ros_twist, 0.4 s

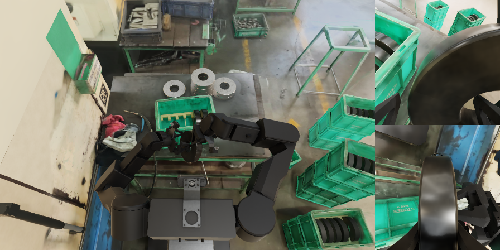R 338 -21 335, -14 45 -88, -29 83 47, 31. L 377 28 278, 29 -83 -48, -86 -44 25, 84. Camera -116 11 1245, 51 1 -86, 1 -100 0

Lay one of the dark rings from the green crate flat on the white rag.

right_twist: {linear: {x: -0.001, y: 0.000, z: 0.000}, angular: {x: 0.00, y: 0.00, z: 0.01}}
right_gripper: {position: 0.020}
left_twist: {linear: {x: 0.001, y: -0.005, z: -0.003}, angular: {x: 0.01, y: 0.00, z: -0.01}}
left_gripper: {position: 0.040}
